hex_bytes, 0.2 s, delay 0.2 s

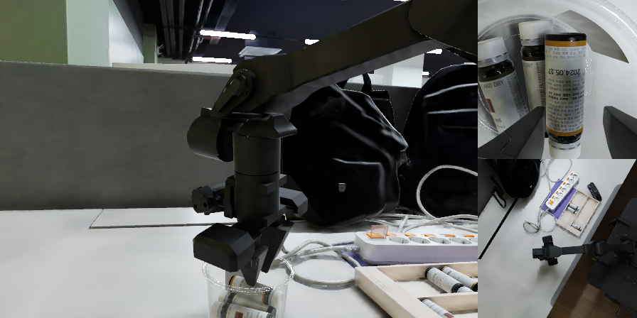R 33 198 415, 6 99 16, 57 -16 80, 31. Camera 261, 0 11 99, 100 -3 0

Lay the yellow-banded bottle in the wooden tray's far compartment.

7F97FD828800800800A2B
